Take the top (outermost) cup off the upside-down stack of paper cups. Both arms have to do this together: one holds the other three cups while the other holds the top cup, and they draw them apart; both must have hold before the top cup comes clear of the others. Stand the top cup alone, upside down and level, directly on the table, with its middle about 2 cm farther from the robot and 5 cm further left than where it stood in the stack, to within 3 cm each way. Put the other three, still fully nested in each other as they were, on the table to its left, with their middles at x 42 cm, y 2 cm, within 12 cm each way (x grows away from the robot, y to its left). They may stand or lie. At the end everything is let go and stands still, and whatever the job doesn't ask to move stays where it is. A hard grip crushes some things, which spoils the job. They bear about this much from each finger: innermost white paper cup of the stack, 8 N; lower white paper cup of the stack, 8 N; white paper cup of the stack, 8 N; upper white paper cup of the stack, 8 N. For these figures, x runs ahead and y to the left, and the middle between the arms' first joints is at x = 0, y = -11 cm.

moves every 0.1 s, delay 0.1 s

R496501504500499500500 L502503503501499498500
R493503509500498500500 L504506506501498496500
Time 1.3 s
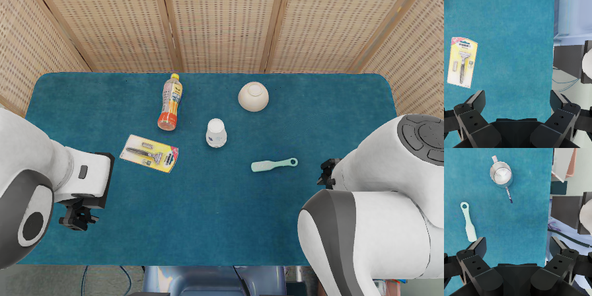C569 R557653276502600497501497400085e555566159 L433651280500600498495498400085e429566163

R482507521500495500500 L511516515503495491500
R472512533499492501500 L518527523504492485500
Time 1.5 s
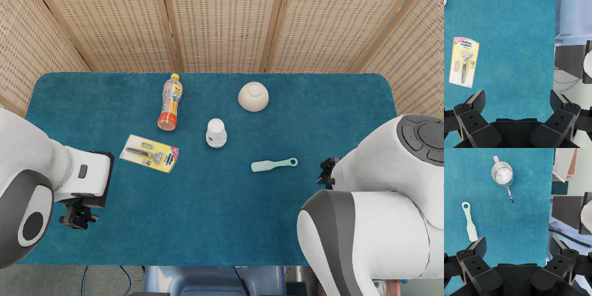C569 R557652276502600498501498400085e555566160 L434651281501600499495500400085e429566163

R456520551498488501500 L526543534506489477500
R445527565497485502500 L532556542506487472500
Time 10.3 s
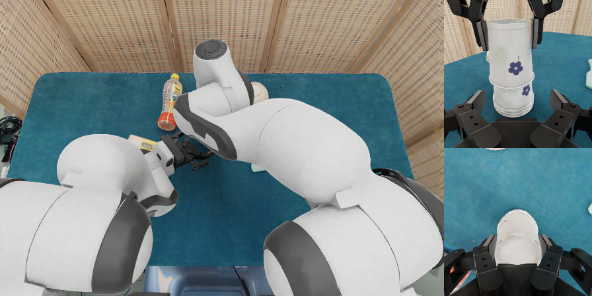C569 R498701351502600499561498421059e539586252 L491715343576530557560501420085e452588257

R498496494 L520518529
R499496495 L511513519
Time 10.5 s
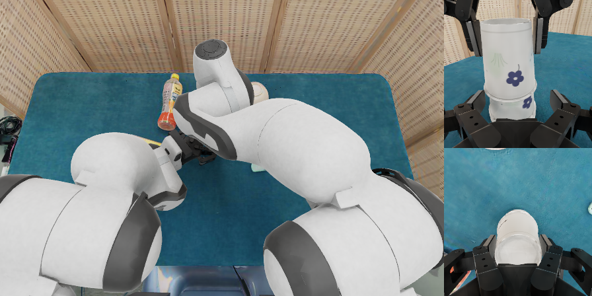C569 R498701351502600499561498421059e539586252 L496715347576530557560501420085e454590258

R498496495 L508507512
R499497495 L506507510
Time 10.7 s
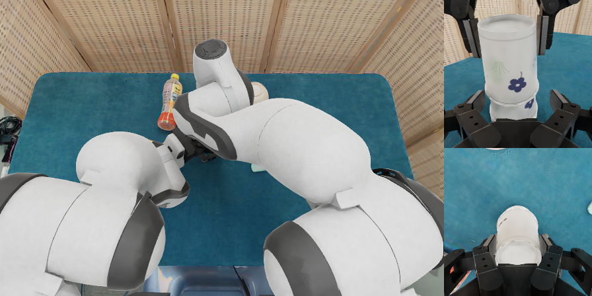C569 R497700351502600499561498421059e539585252 L497716348576530557560501420085e455591258

R499498496 L505507509
R500499497 L504507509
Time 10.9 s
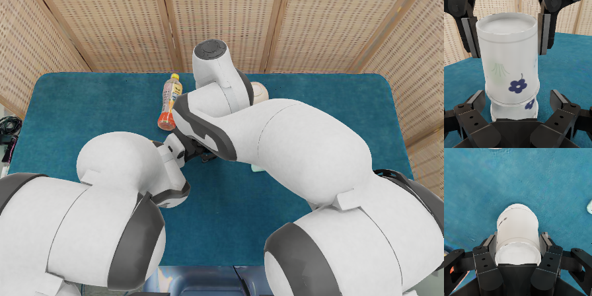C569 R497700350502600499561498421059e539585252 L498715348576530557559501420085e455591258

L504507509
L503507510
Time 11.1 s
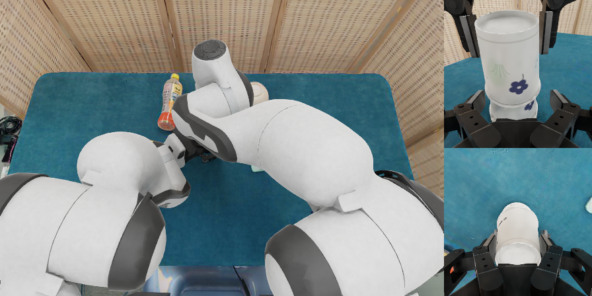C569 R497699349502600499561498421059e539584251 L498715348577530557559501420085e455591258

L503507510
R500501502 L503508509
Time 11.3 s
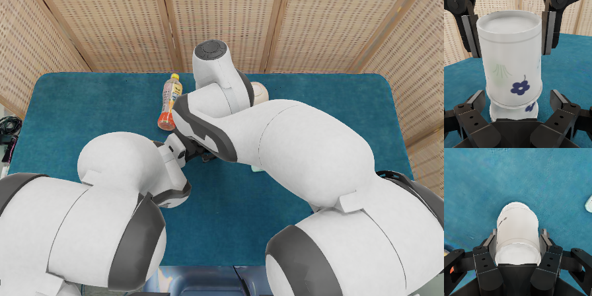C569 R497699349502600499561498421059e539584251 L498715349576530558560501420085e455591258

R500501502 L502509506
R499501502 L501509504
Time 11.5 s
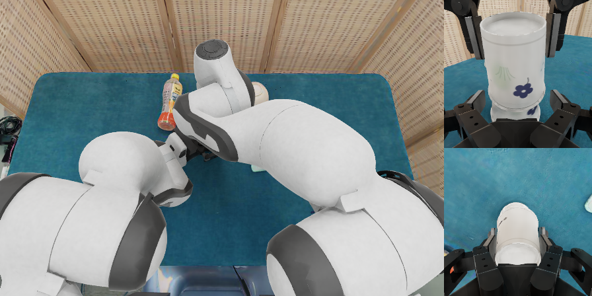C569 R497699349501600498560498420059e540584251 L499715350575530559561500421085e456592258

R499501502 L500507502
R499501502 L499503501
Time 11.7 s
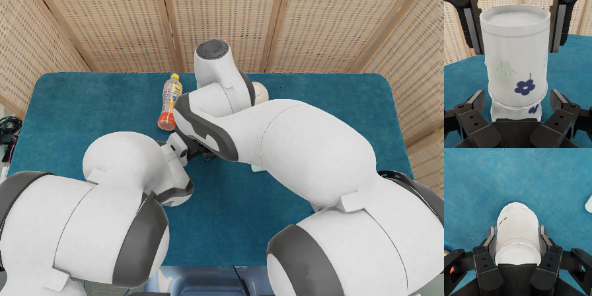C569 R498699349501600498561498421059e540584251 L499717350575530559562500421085e456593259

R499501502
R499501502 L500496500
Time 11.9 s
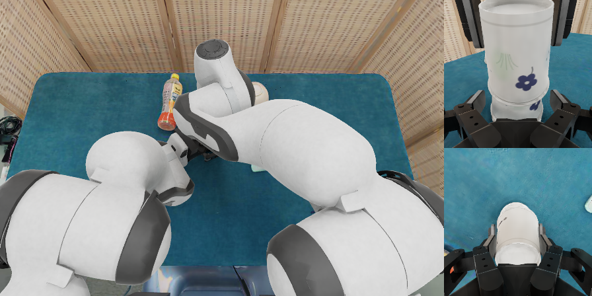C569 R497699349501600498561498421059e540584251 L499718351575530559561500421085e456594260

R499501502 L499496500
R499501502 L499496499
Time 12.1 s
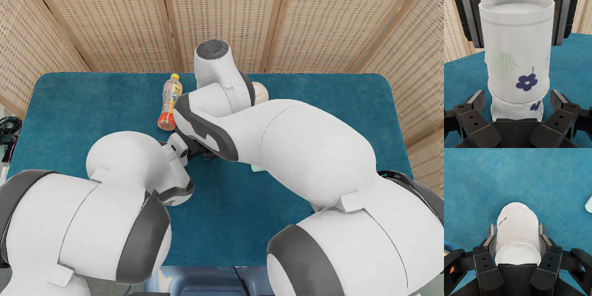C569 R497699349501600499561498421059e540584251 L499718351575530559561500421085e456594260

L499497499
L499497499
L499497499
L499497499
L499497499
L499497499
L499497499
L499497499
L499498499
L499498498
R500501501499500501500 L500498499
R501500502498500503500 L501498499
R502499503495500506500 L502498500
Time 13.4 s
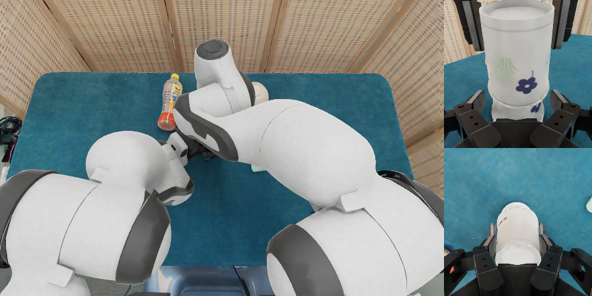C569 R497700349500600498561499421059e540584252 L499718351575529559561500421085e456594260

R505499504493500509500 L503499501
R507498504491500510500 L505500502
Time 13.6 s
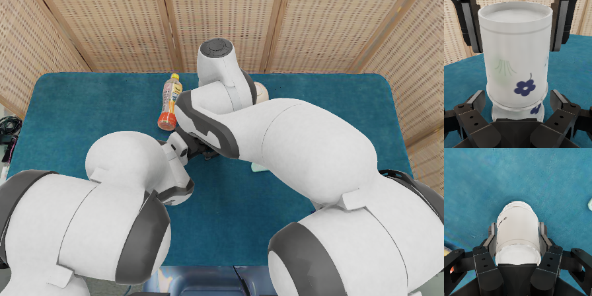C569 R497700350497600497561499421059e541585252 L499717351575529559561500421085e456594260

R507498504490500511500 L506501503
R505497503491500509500 L507501504
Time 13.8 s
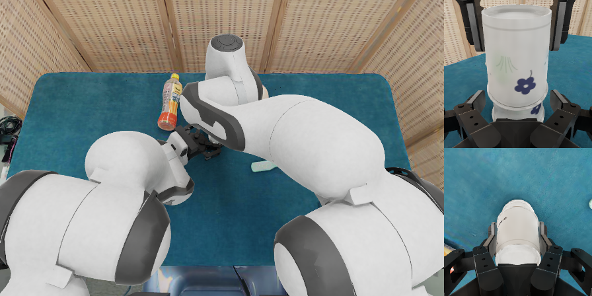C569 R498699350491599493561500421059e543586254 L499717351575529559562500421085e456594260

R502498502492500507500 L507502504
R500498500495499504500 L507502504
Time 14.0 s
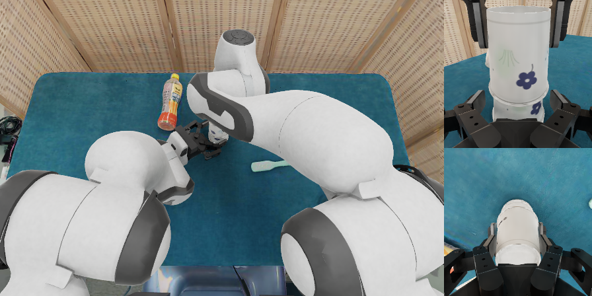C569 R500699351486598489561500421059e545587255 L499717352575529559562500421085e456594260

R498499499497499502500 L506503503
R497498498 L506503503
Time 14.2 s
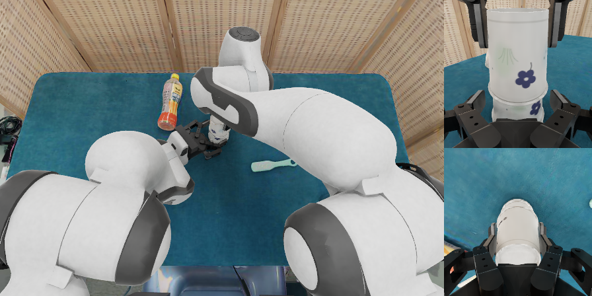C569 R500699352483598487561500421059e546588256 L499717352576529559561500421085e456594260

R498498497 L505503503
R499497497 L505503503
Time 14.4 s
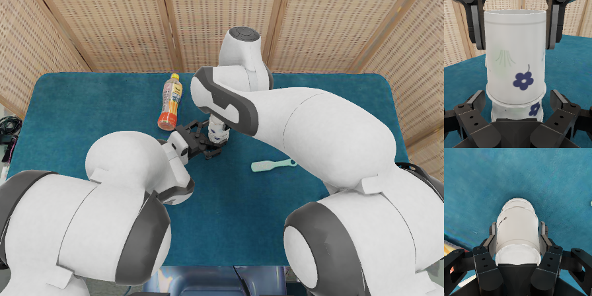C569 R499699352483598487561500421059e546588256 L500716352576529559561500421085e457594260

R500498497 L503504503
R500498497 L502505502
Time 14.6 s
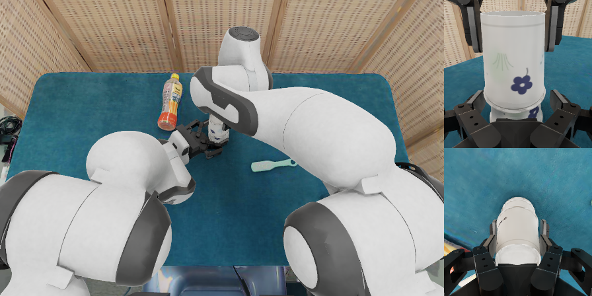C569 R499699351483598487561500421059e546588256 L501716352576528559561500421085e457594259

R500499498 L500505502
L499505501
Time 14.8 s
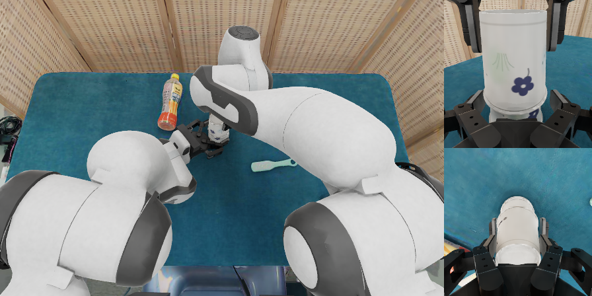C569 R499699351483598486561499421059e546588256 L501716352576529559561500421085e457594259

L499504501
L499504501
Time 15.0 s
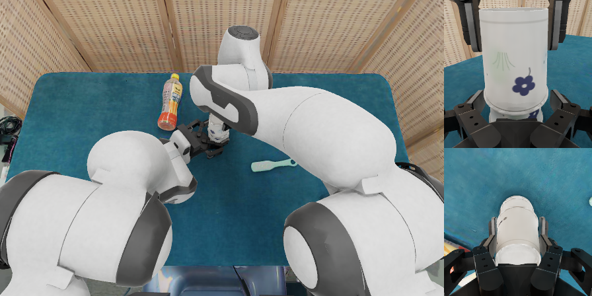C569 R499699351483597486561499421059e546588256 L501716352575529559561500421085e457594259

L500503501
L500503501
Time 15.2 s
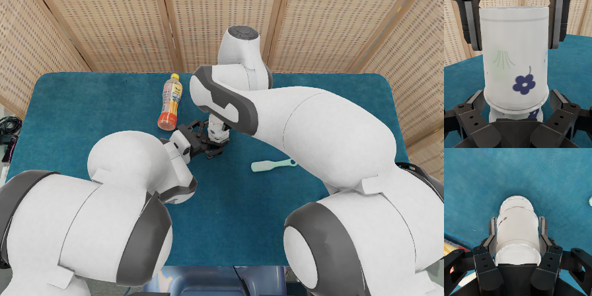C569 R499699351483597485561499421059e546588256 L501717352575530559561500421085e457594259

hold
hold
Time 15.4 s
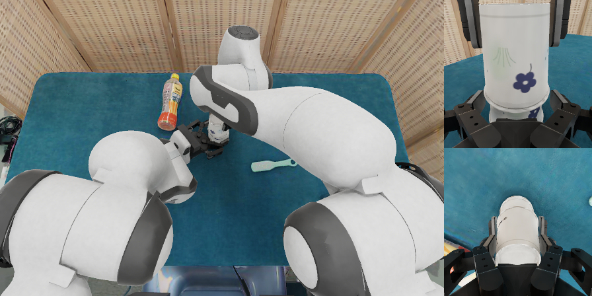C569 R499699351483597485561499421059e546588256 L501717352575530559561500421085e457594260

hold
hold
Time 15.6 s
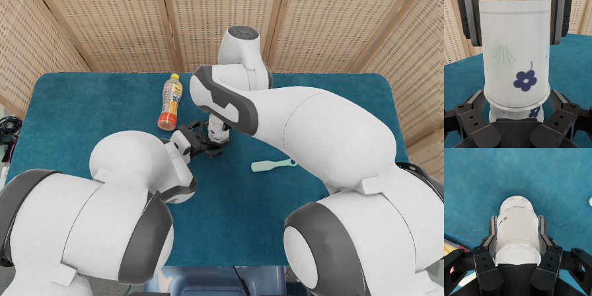C569 R499699351483597485561499421059e546588256 L501718352575530559561500421085e457595260

hold
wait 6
L500499500500501499480
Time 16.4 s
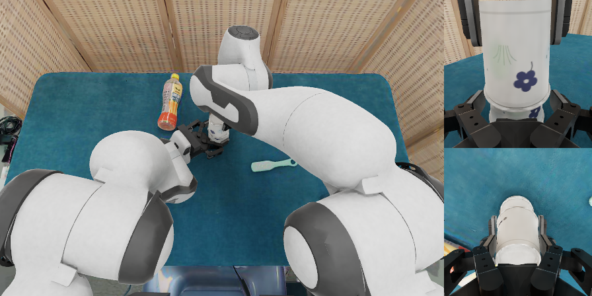C569 R499699351483597485561499421059e546588256 L501718353575530559561500421085e457595260

L500499500500501499480
L500499499500501499482
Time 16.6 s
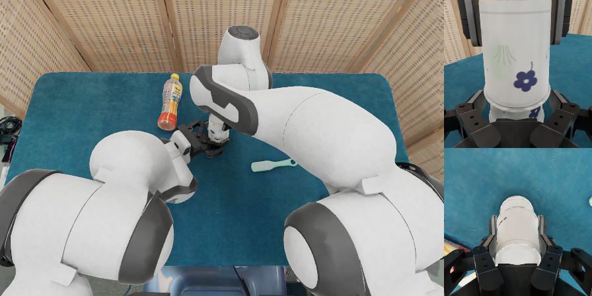C569 R499699351483597485561499421059e546588256 L501718353575530559561500421076e457595260

L500499499
L499499499
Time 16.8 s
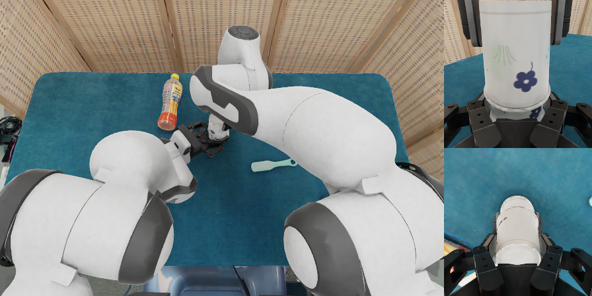C569 R499699351483597485561499421059e546588256 L501718353575530559561500421065e457595260

hold
hold
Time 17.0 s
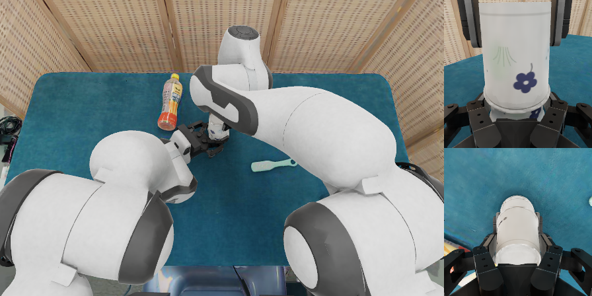C569 R499699351483597485561499421059e546588256 L501717353576529559561500421065e457595260

hold
hold
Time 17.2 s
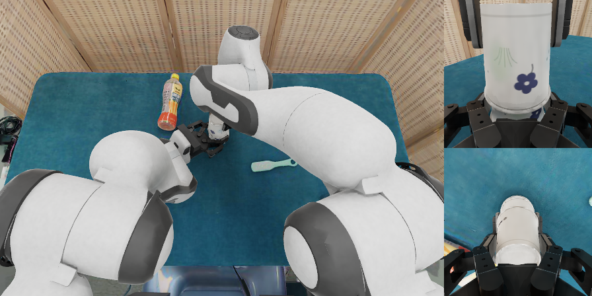C569 R499699351483597485561499421059e546588256 L501717353576529559561500421065e457595260

hold
L500501498
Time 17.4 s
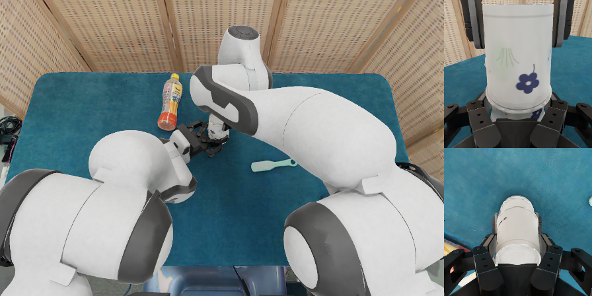C569 R499699351483597485561499421059e546588256 L501717353576529559562500421065e457595260

L500503499
L500504500
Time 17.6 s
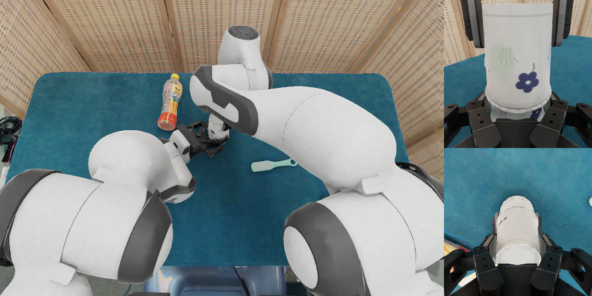C569 R499699351483597485561499421059e546588256 L501717353576529558561500421065e457595260

L500505501
L500506501
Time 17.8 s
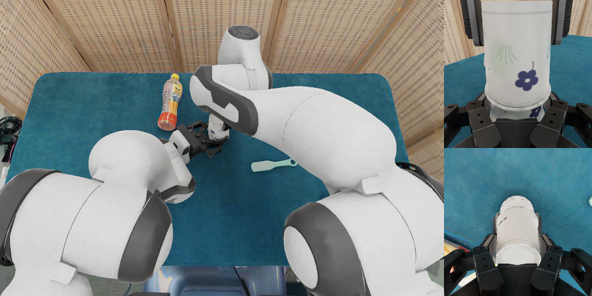C569 R499699351483597485561499421059e546588256 L501718352576529558561499421065e457595260

L501507502
L501507502
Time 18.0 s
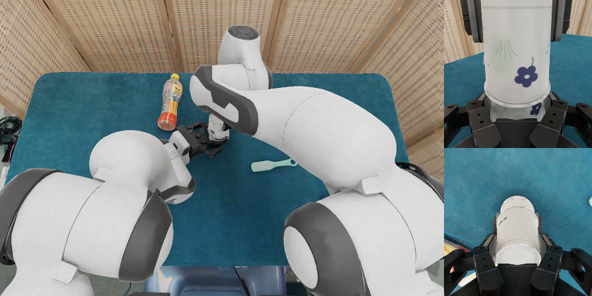C569 R499699351483597485561499421059e546588256 L500718352576529558561499421065e457595261

L501508503
L501509503
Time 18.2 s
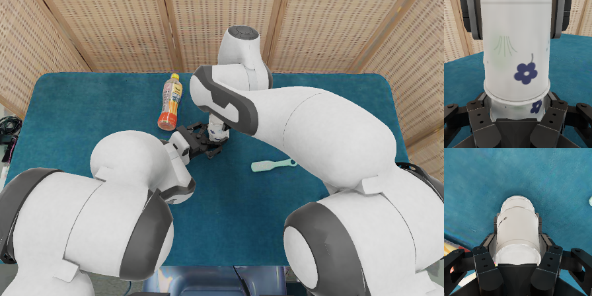C569 R499699351483597485561499421059e546588256 L500719352576529558561499421065e457596261

L501511503
L501512503
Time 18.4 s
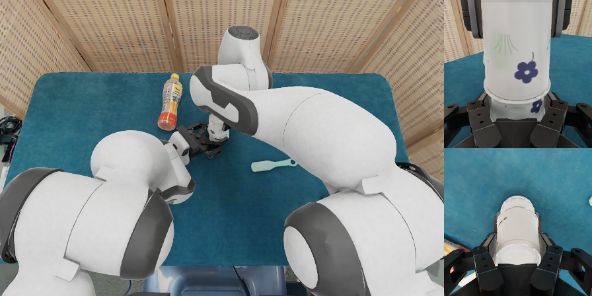C569 R499699351483597485561499421059e546588256 L500719352576528558561499421065e457596261

L501514503
L501515503
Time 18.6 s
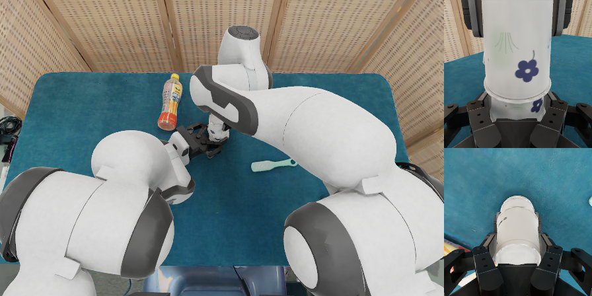C569 R499699351483597485561499421059e546588256 L500719352577528558561499420065e457596261

L500500500500500500500
hold
